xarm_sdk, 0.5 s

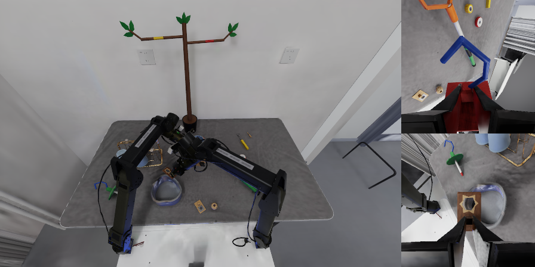R 228 79 254, -1 65 -76, 76 -48 -43, 8. L 376 -12 227, -14 -75 -65, 17 -66 73, 16. Camera -125 -22 880, 68 -3 -73, -4 -100 1
right.set_servo_cartesian([228.1, 79.4, 254.3, -150.5, -29.4, 42.1])
right.set_gripper_position(71)
left.set_servo_cartesian([376.4, -12.5, 227.1, 131.5, 12.5, 0.4])
left.set_gripper_position(148)

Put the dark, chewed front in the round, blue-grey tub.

right.set_servo_cartesian([231.3, 102.7, 199.1, -154.3, -32.0, 47.9])
right.set_gripper_position(0)
left.set_servo_cartesian([376.3, -12.5, 227.2, 131.5, 12.5, 0.4])
left.set_gripper_position(0)
